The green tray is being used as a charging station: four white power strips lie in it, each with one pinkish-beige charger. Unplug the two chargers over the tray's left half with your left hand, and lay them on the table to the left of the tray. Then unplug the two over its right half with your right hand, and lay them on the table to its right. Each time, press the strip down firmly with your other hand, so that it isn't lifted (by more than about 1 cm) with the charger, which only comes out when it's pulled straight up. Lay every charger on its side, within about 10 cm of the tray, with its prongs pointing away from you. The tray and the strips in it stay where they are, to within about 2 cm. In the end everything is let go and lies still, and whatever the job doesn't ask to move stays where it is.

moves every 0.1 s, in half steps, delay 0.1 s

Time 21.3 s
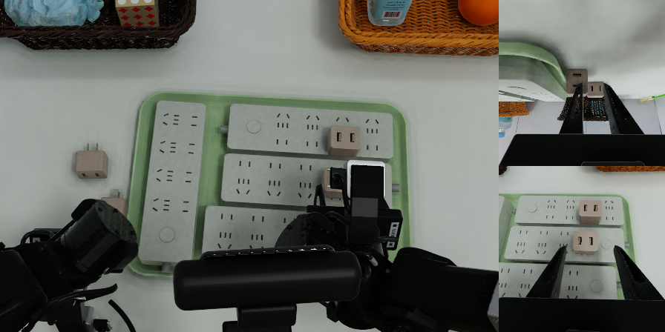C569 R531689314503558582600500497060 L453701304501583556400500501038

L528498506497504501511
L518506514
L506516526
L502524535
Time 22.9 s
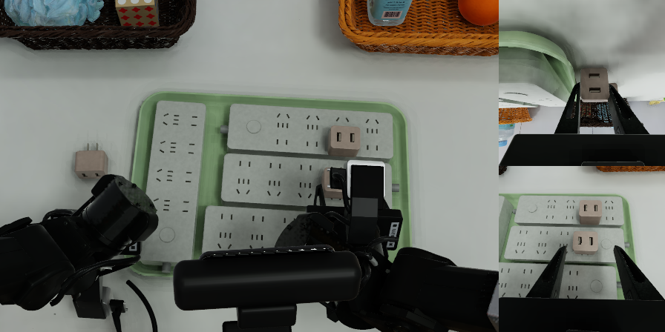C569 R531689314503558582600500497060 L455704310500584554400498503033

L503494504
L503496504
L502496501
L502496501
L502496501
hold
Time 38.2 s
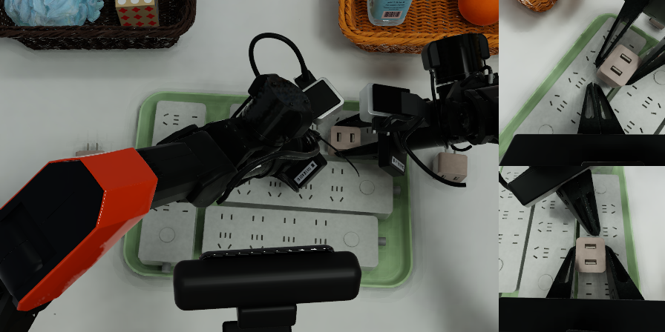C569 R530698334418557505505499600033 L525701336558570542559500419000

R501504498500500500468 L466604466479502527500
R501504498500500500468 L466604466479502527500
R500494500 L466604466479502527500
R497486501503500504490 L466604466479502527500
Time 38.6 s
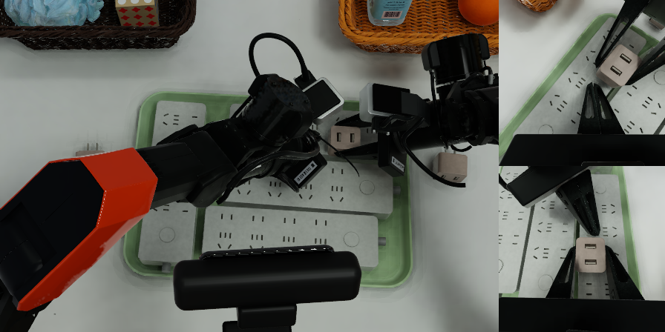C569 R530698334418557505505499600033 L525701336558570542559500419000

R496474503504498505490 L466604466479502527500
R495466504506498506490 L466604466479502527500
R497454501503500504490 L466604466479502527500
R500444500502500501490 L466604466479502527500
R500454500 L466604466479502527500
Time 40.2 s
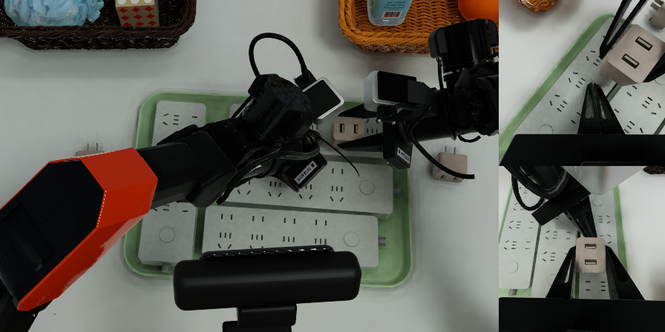C569 R530690334418557505505499600033 L525701336558570542559500419000

L466604466479502527500
R517494489517496489490 L483534484489500512500
R536488476536490476490 L500464500501500498500
R552484462553478460490 L500446500
R559488457566470449490 L502430501
R558494456564464444490 L500436500504500497516
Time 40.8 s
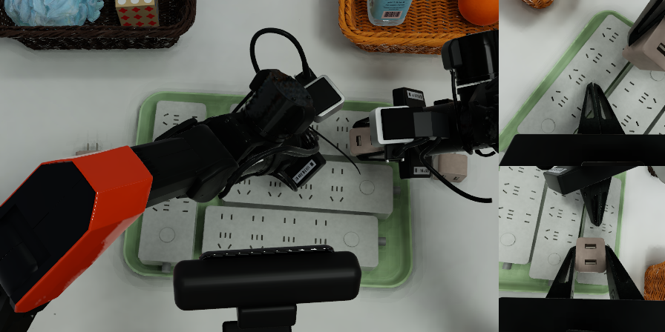C569 R540689329434573517484464592033 L524695335557572541559499419000

R553496456562458440490 L494454494503500499516
R548502457555452439490 L486460488501500498527
R548506457552450437490 L480456482501502498518
R548512460548448435490 L476450478501502498525
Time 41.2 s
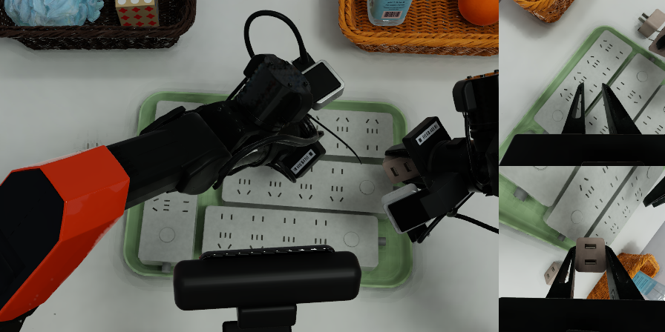C569 R549689322459585532442448562033 L522688334557571542559500419026

R548516460545446433490 L473448474501500498517
R551526459539446430490 L468456471501500498525
R550534457536446428490 L465462468501502498518
R546550461524460442490 L464478470501502498525
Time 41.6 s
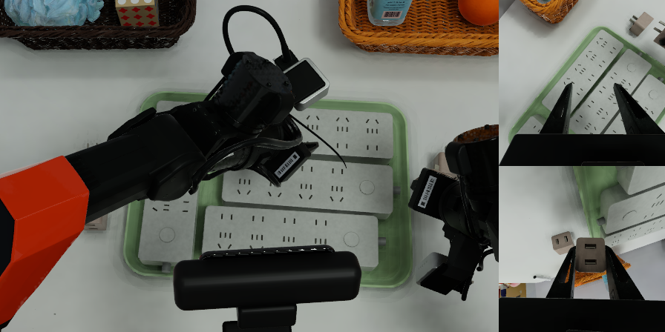C569 R561694315490585552402482511033 L515680329557571542559500419062

R539562464516472457490 L468488471501500498517
R527558476506486476490 L477500479500500500509
R514550482499498493490 L485506485
R507532495 L495506493
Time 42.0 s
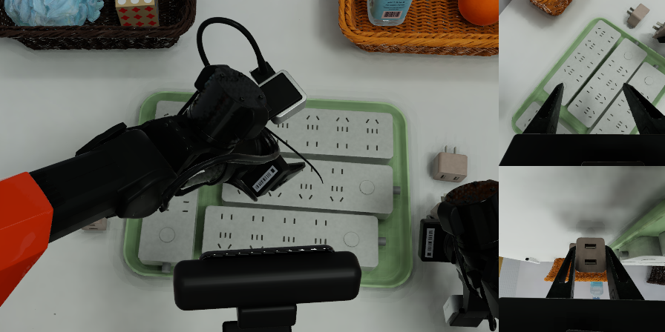C569 R566703310498581558400499498033 L511679325557571542559500419079

R507524495 L498504495
R505514498497502496521
R503508499499502497521
R503506499499500497517
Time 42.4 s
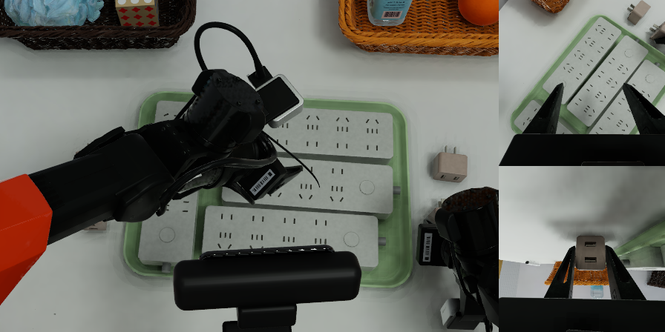C569 R567706310499581558400500498050 L510680325557571541559500419079

R504506497
R504506497
R503504499
R501504498
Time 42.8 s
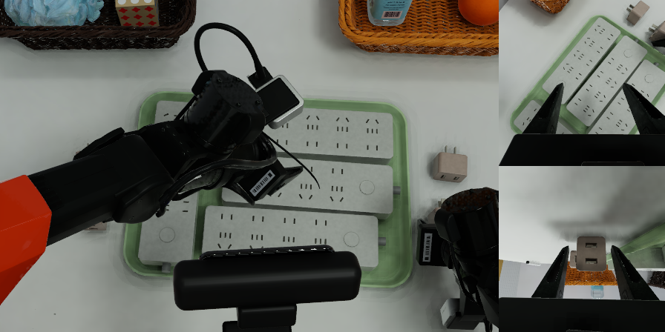C569 R567706310499581558400500498053 L510680325557571541559500419079

hold
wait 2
R501478498
R500456496
R496418491
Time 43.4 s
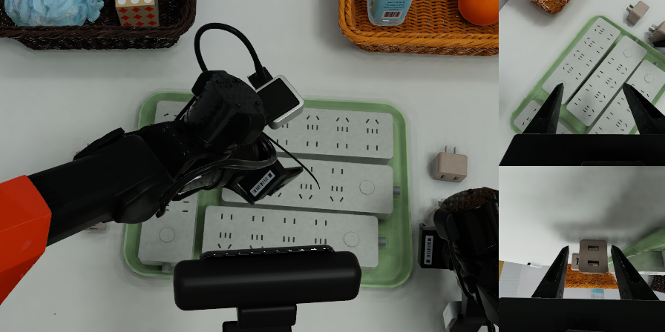C569 R568704308501583555400502498053 L510680325557571541559500419079

R494398481505500503500
R494396472506500506528
R495406463506500506528
R496432469505498503515
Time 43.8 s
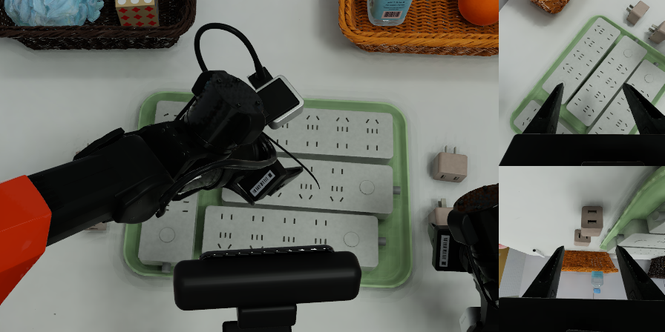C569 R568687302501583556400502500078 L510680325557571541559500419079

R494454477505496503500
R497478489
R497490496
R500494500
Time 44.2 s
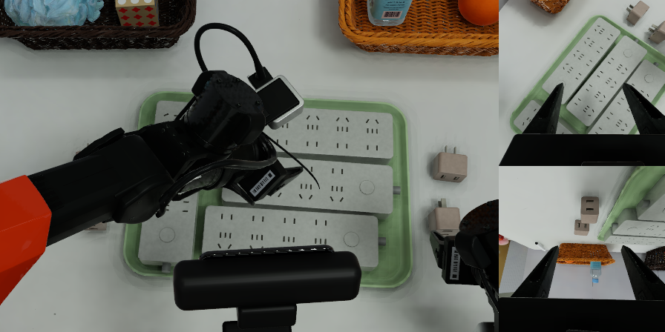C569 R567682299500582557400501498080 L510680325557571541559500419079

R500494500
R498496499
R498496499
hold
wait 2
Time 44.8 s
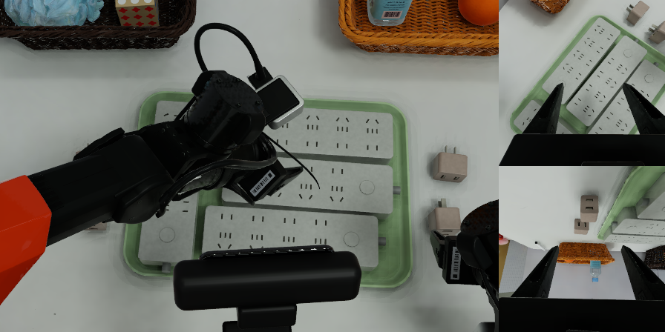C569 R567681299500582558400501498080 L510680325557571541559500419079

hold
hold
hold
hold
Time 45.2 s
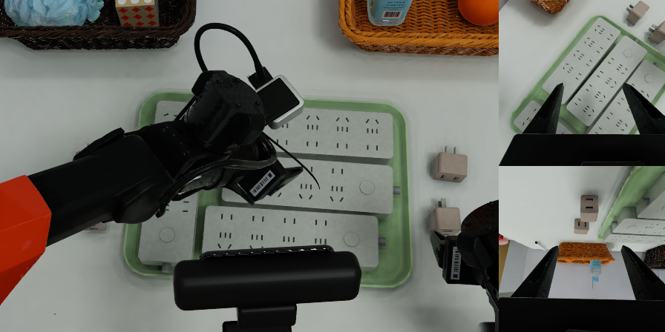C569 R567681299500582558400501498080 L510680325557571541559500419079

hold
hold
hold
hold
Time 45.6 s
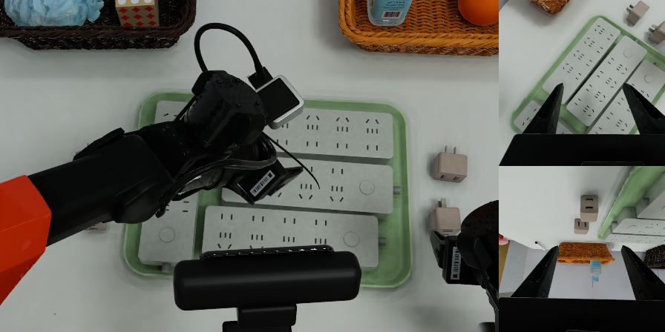C569 R567681299499582558400501498080 L510680325557571541559500419079

hold
hold
hold
hold
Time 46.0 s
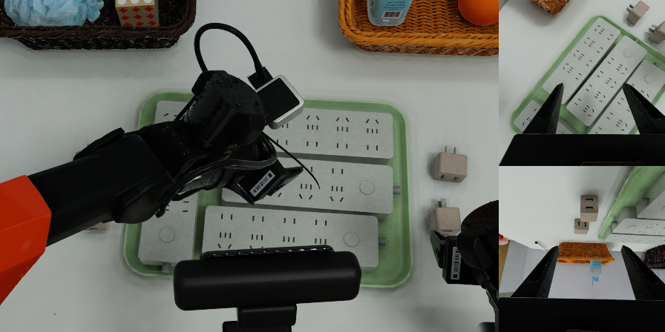C569 R567681299499582558400501498080 L510680325557571541559500419079

done
